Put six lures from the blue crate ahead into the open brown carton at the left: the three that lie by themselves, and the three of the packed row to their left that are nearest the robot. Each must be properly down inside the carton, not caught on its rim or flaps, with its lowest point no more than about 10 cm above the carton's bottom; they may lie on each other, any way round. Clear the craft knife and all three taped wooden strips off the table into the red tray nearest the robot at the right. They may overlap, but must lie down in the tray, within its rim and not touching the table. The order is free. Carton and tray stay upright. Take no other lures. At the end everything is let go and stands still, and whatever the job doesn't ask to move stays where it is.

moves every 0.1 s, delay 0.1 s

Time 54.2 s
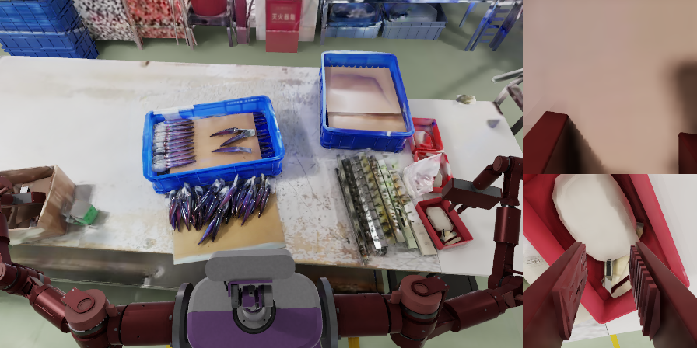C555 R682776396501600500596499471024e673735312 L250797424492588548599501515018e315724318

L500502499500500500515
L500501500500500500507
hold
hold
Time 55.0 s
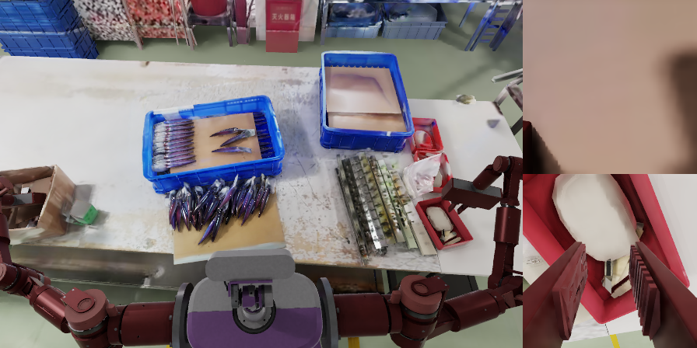C555 R682776396501600500596499471024e673735312 L251797424492588548599501515033e315724318

L499461500
L499456500
L499458500
L499457500
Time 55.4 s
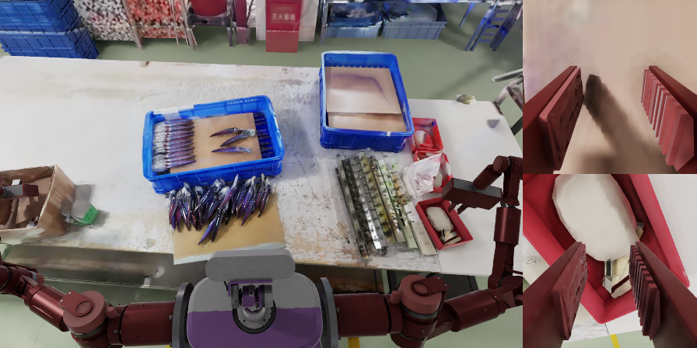C555 R682776396501600500596499471024e673735312 L251781424493587548599500515033e313719317

L499457501
L499462501500508500500
L500467501500515500500
L501470501500517499500
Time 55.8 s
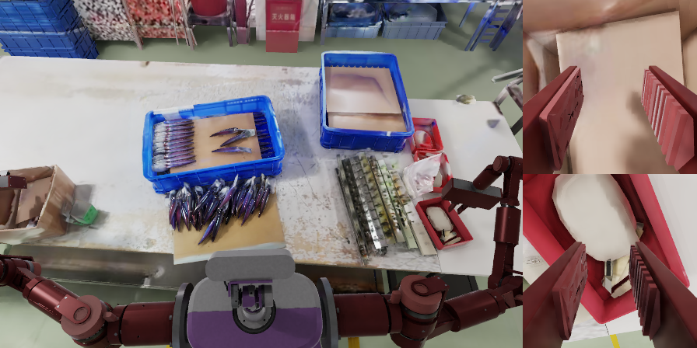C555 R682776396501600500596499471024e673735312 L250766423495588548600501509033e313713319

L502469503501518499500
L504479504501509499500e525470538
L505492505
L501499502
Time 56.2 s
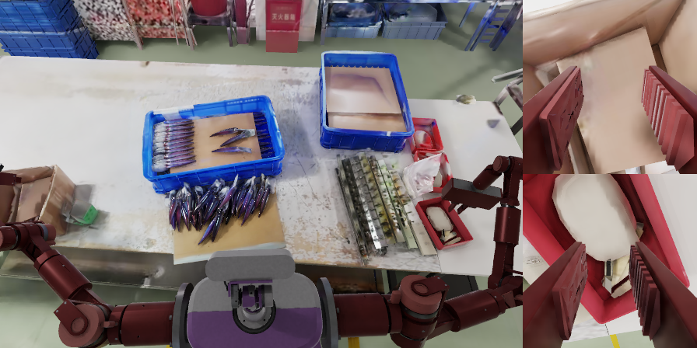C555 R682776396501600500596499471024e673735312 L251755424505587549599501487033e323700338

hold
hold
hold
L514498513500504501500e504501505
L553495546500514503500e514504517
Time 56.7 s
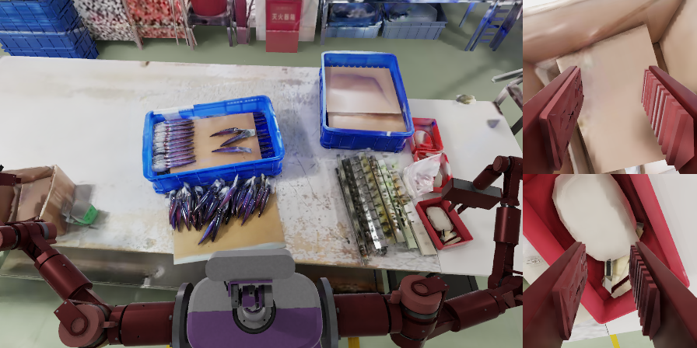C555 R682776396501600500596499471024e673735312 L252756425505587548599501487033e324700340

L608493583501527504500e528508531
L662500596500538504500e542513542
L607503556500524502500e527509525
L631511544499528501500e531513524
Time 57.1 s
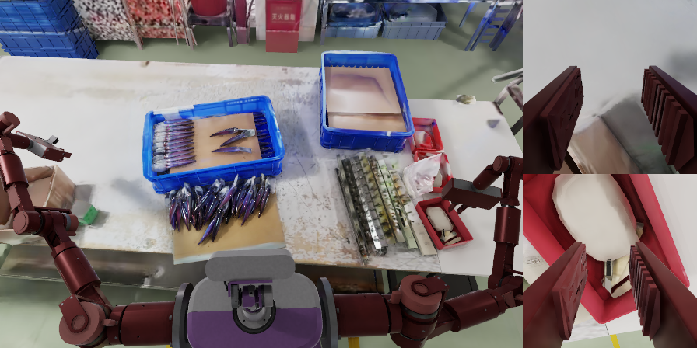C555 R682776396501600500596499471024e673735312 L297754458519588544586506450033e335703352

L597509529499521501500e523510517
L649515526499530500500e535516523
L601514512499520500500e522513513
L635519500498527498500e534516518
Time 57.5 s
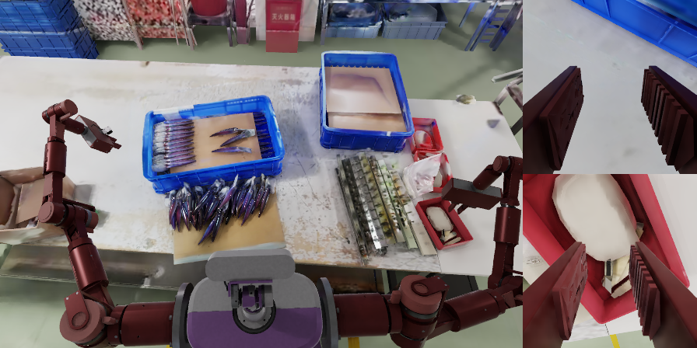C555 R682776396501600500596499471024e673735312 L347759471532589533563506422033e347708361

L674526482497536497500e546520521
L621517484498524498500e532514514
L582513479498517498500e523511508
L570511478498515498500e520509506
